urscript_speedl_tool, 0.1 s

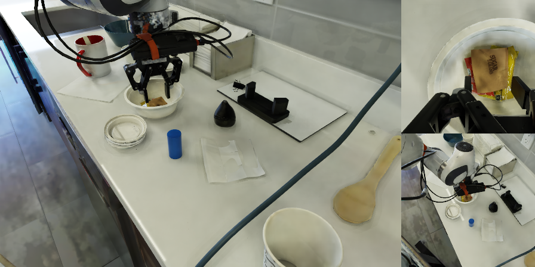R -116 365 607, -1 100 -1, -92 -1 -40, 54. Camera 406, 0 63 78, 100 1 0

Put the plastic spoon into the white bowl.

speedl(in_tool([-0.038, 0.022, -0.162, 0.00, 0.00, 0.00]), a=5)
rq_move(99)
